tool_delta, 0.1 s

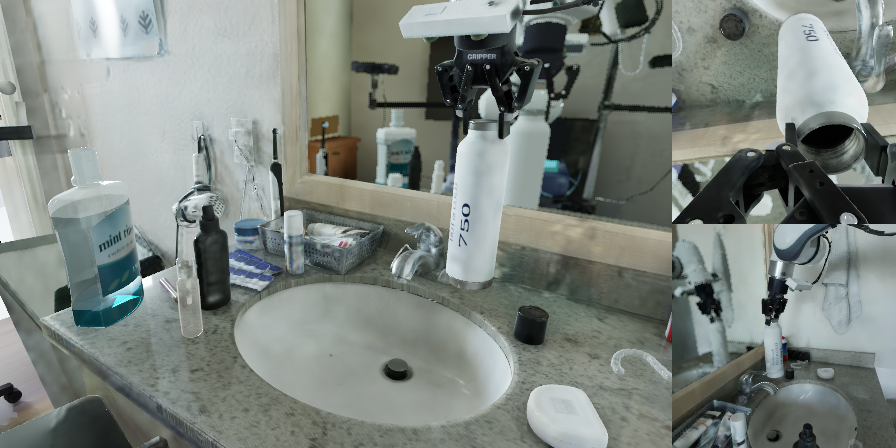R 214 74 628, 18 97 19, -71 0 70, 49. Camera 363, 0 33 94, 100 0 0

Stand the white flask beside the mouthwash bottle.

R514502495500500500460
